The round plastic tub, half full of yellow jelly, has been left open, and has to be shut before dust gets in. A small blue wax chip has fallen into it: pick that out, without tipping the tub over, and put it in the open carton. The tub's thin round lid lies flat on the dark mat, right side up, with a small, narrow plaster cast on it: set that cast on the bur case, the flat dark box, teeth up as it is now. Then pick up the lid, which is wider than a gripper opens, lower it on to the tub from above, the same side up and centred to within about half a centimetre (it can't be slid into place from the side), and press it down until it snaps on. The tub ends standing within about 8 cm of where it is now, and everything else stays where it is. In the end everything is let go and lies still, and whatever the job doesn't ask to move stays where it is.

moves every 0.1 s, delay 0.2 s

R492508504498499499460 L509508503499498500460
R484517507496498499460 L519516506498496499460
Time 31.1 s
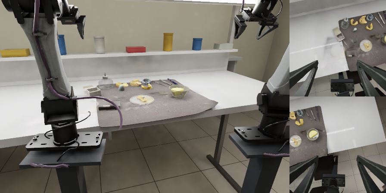C522 R603512436495588548600501508090 L428513427499588548600498505090

R471531513492496498460 L535531511496491498478
R463541520489497498474 L544538515495486498500
R459546525488497497484 L548542519496482498500
R458547527489498497500 L546543522496478498500
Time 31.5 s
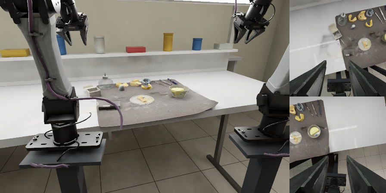C522 R592523438493593537599501516027 L442524429500592540600497507050

R458547526490499496500 L545546525496476498500
R457546526490499496500 L546546525496475499500
R456547526490499496500 L547546525497476499500
R455547526490498496500 L548546523497476498500
